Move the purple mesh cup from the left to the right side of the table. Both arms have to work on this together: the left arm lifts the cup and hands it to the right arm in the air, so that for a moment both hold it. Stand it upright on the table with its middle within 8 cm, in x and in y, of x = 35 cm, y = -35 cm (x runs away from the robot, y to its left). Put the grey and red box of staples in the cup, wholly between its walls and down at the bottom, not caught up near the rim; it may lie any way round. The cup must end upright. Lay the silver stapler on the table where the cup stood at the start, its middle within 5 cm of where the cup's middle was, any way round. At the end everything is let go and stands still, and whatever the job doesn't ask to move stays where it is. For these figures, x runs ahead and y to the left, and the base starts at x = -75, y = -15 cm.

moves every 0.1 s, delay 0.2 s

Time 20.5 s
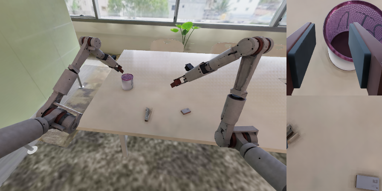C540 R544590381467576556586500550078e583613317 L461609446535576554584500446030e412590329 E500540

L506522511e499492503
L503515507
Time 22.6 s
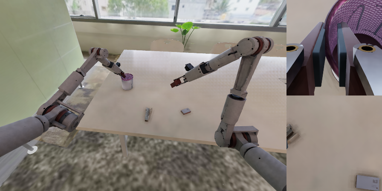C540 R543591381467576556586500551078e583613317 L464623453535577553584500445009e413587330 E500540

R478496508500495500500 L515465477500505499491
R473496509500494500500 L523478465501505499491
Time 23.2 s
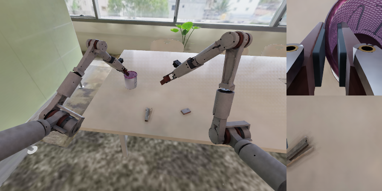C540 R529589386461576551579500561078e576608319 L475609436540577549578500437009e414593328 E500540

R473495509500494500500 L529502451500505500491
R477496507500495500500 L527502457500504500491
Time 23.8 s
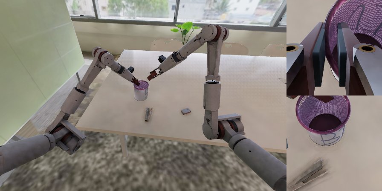C540 R513587392455576546572500570078e569602321 L493610408545577545571500430009e416606322 E500540

L501500498
hold
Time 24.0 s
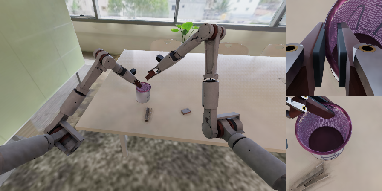C540 R511586393454576545570500571078e568601321 L495610404545577545571500429009e414606322 E500540

hold
hold
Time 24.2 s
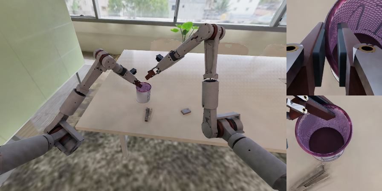C540 R511586393454576545570500571078e568601321 L495610404545577545570500429009e414606322 E500540

hold
R500511506500500500460
R500522513500500500460
R499535518499501499463
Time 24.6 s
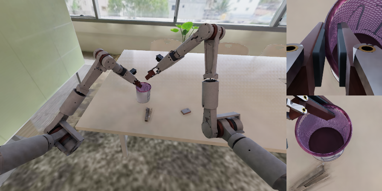C540 R510586394453576546570500572074e568602321 L495610404545577545570500429009e414606322 E500540

R498542521499501499482
R495538517
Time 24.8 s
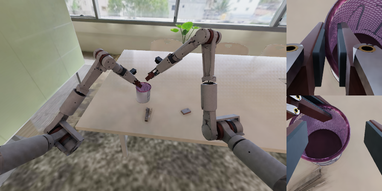C540 R510592397453576546570500572042e568604319 L495610404545577545570500429009e414607322 E500540

R493530512
R493520507
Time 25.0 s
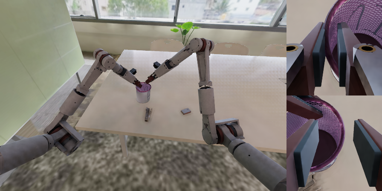C540 R509600401454576545570500571031e569608318 L495610404545577545570500429009e414607322 E500540

R495514504
R498506502
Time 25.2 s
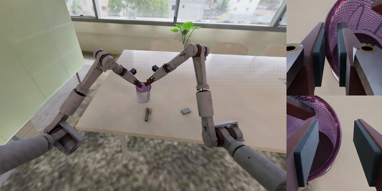C540 R508606404454576545570500571031e569610316 L495610404545577545571500429009e414607322 E500540

hold
hold
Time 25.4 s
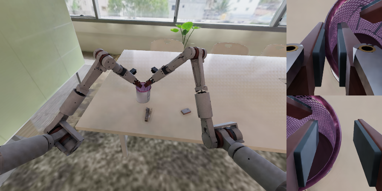C540 R507608405454577545570500571031e569611316 L495610404545577545571500429009e414607322 E500540

hold
R500500500500500500469
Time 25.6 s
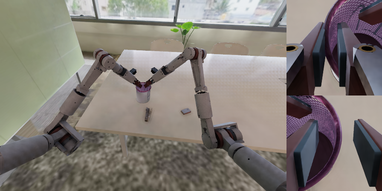C540 R507608405454577545570500571031e569611316 L495610404545577545571500429009e414607322 E500540

R500500500500500500469
R500499499500500500481
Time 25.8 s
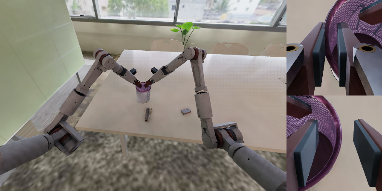C540 R507608405454577545570500571025e569611315 L495610404545577545571500429009e414607322 E500540

R500499500500501501493
R500500500500501501493
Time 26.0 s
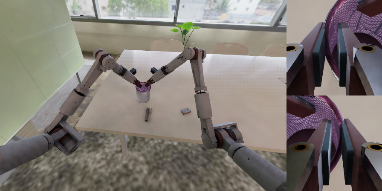C540 R506608404454577545569499572008e569611315 L495610404545577545570501429009e414607322 E500540

R501500500500500500493
hold
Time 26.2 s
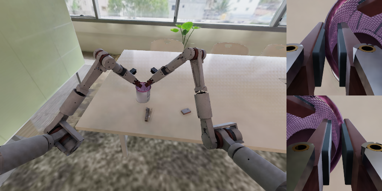C540 R506608404454576545569499572008e569611315 L495610404545577545570501429009e414607322 E500540

hold
L500499500500500499540
L500499500500500500540
L499496499500501501540
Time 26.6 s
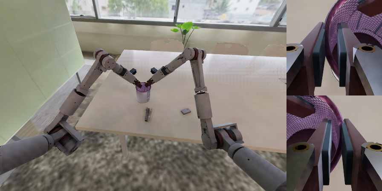C540 R506608404454576545570500572008e569612315 L495610404545577545571500429012e414607322 E500540

L497493497500501500540e490493504
L496489495501500500528e487493505
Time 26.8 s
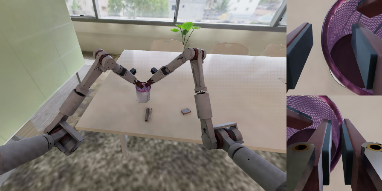C540 R506608404454576545570500571008e569612315 L495609404545577545571499430042e414606322 E500540

R501499500 L493487494501500500516
R512500501500502500493 L495487492
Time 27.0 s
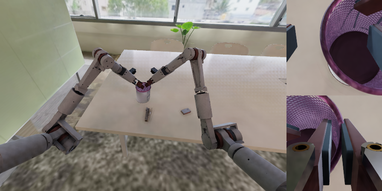C540 R506608404454576545570500571008e569612315 L494608403545577545571499429067e412605323 E500540

R523500502500504500493 L497486490
R539500503500506500493 L498489490
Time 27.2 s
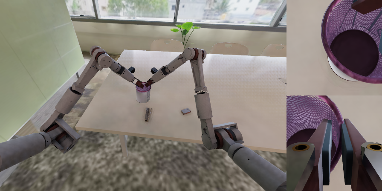C540 R507608404454576545570500571008e569612315 L493606401546577545571499429077e411604323 E500540

R550500505500508500493 L500493490
R558501506500509500493 L501497492500497501500e497495503
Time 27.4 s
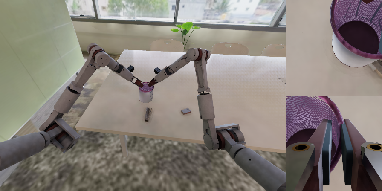C540 R513608405456576547572500569008e572613315 L493603399546577545571499429077e410604323 E500540

R561501505500510500493 L501498493499495501500e499493503
R561500506500510500493 L502499492498494502500
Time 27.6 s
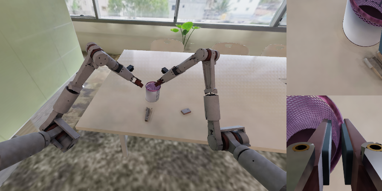C540 R524609406459576550576499564008e577615315 L493602397545577545572499430077e410603324 E500540

R561500506500509500493 L505501489498492502500
R562500506500510500493 L509504486498491501500
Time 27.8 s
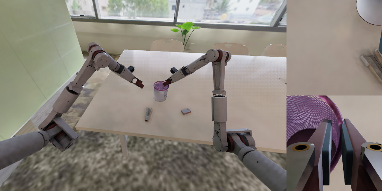C540 R537609407462576552581500559008e583617315 L493602396542578546575499434077e410603324 E500540

R562500505500510500493 L511508483497490501500
R562500505500510500493 L514512481497489502500e512497500
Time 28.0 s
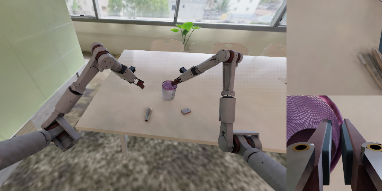C540 R550609409466576555585500553008e589618314 L494602393538579548580498440077e413602324 E500540

R561501505500509500493 L516513481497489502500e511495501
R562501505500509500493 L515514482498489503500
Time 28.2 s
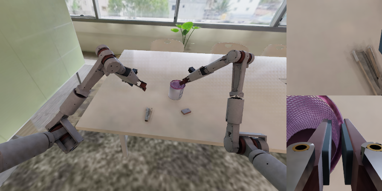C540 R563609410470576557589500546008e595618314 L496605390533581549585498447077e417603324 E500540

R562500505500510500493 L515514482498490502500
R562500505500510500493 L514513482497491501500
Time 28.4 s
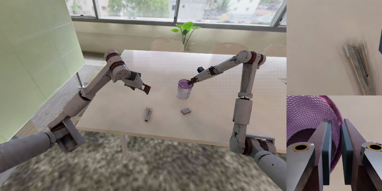C540 R576609411474576559592500540008e601619313 L499607386527582550589498455077e420602324 E500540

R562500505500510500493 L513512484497491502500e516497498
R555505504500509500493 L512510486498492502500e512495500
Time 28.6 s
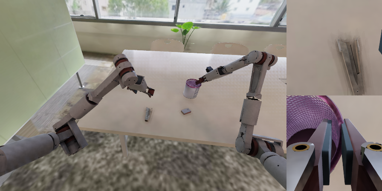C540 R589609412478576561594500533008e606619312 L502610382522584550593498463077e424603323 E500540

R549510503500508500493 L509509488498493502500
R531520501500505500493 L508507489498495501500
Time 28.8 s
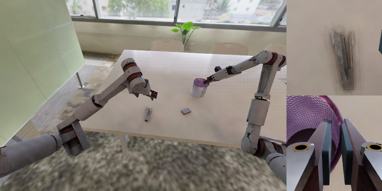C540 R602610413483576562596500526008e611618311 L504613379517585550595499470077e428602322 E500540

R513526500 L508505491499496500500
R505523499 L506505493499496501500
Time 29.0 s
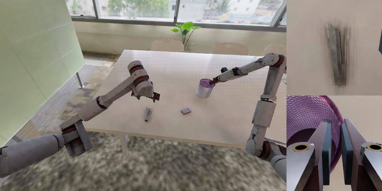C540 R611612414486576564598500521008e615620309 L506615377513586550597499475077e431602322 E500540

R501516499 L505505494499497501500
R500508500 L503502497e500496502
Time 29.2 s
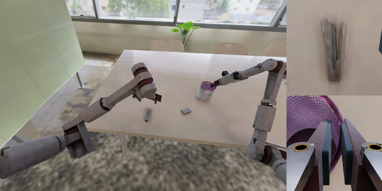C540 R613618414487576564598500520008e616623307 L507616375511586549598499479077e433602321 E500540

Le497496503
hold
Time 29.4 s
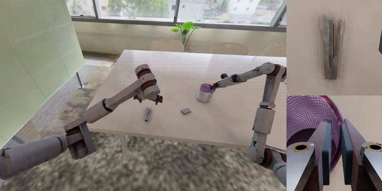C540 R614621414487576563598500520008e616624305 L508617374510587549598499481077e435602320 E500540

hold
hold
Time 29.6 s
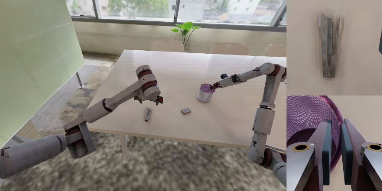C540 R614621414487576563598500520008e616624305 L509617373510587549598500481077e434602321 E500540

R500499500500500500540 L499512500500501500471
R500499500500500500540 L498524500500501500471
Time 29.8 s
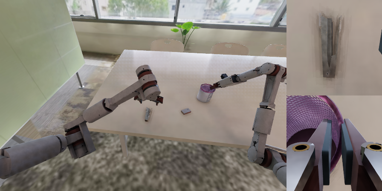C540 R614621414487576563598500520008e616624305 L509617373510587549598500481077e434602321 E500540

R500499500500500500540 L496535500499501501479
R500499500500500500540 L496541500
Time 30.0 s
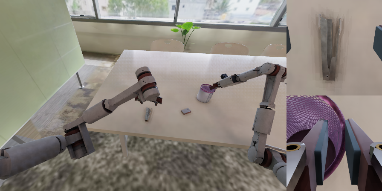C540 R614621414487576563598500520024e616624305 L508620374510586549598499481060e433603320 E500540

R499500500500500500531 L497534499
R500500500500500500519 L498525499e498520487
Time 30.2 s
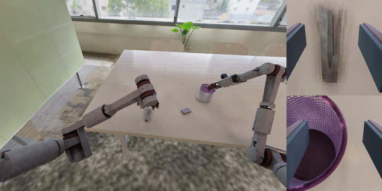C540 R614621414487576563598500520053e616624305 L508628374511587549598499480047e430608319 E500540

R500499500500500500506 L499518500e502517487
L500515498
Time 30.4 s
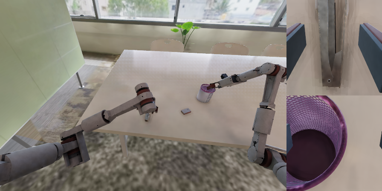C540 R614621414487576563598500520075e616624305 L507635374510587549598500480047e428612317 E500540

L500507499
hold
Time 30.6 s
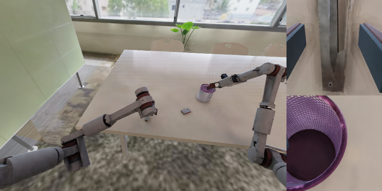C540 R614621414487576563598500520077e616624305 L507638374510587548598500480047e429615314 E500540

hold
hold
